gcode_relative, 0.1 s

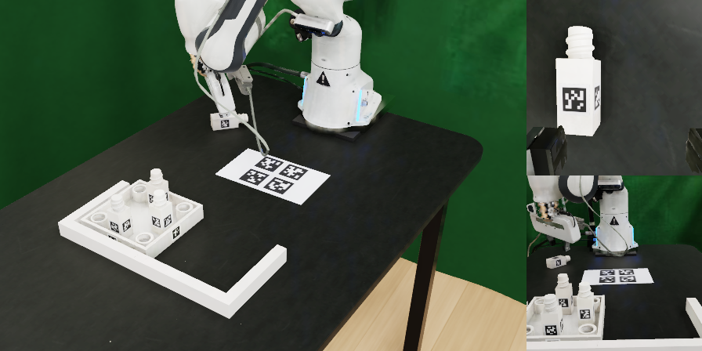R 188 -186 86, -22 6 -97, 66 74 -10, 59. Camera 1278 619 770, -71 -45 -55, -54 84 0

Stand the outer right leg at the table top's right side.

G91 G1 X-9.4 Y-3.4 Z-2.0 A0.1 B-1.3 C-0.1 S60.2
